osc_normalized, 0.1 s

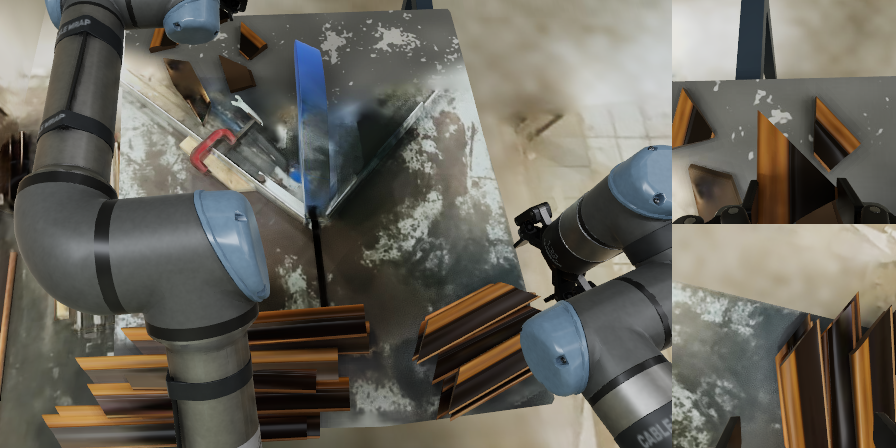R 365 -300 193, 0 0 -100, -96 -30 0, 87. L 919 181 146, 31 0 -95, -1 -100 0, 55. Camera 171 52 939, 36 -8 -93, -8 -100 5

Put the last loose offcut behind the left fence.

[0.000, 0.000, 0.000, 0.000, 0.000, 0.000, -0.99, 0.048, 0.022, -0.128, 0.000, 0.000, 0.040, 0.67]
